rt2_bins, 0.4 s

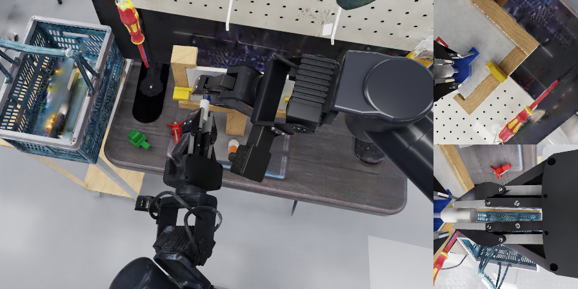R 512 120 302, 20 71 -68, -7 70 71, 38. L 464 121 296, 100 10 0, -7 70 71, 15. Camera 231 46 857, 32 7 -94, 21 -98 0

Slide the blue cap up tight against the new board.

0 132 128 128 128 128 128 192 128 127 128 128 128 128 255
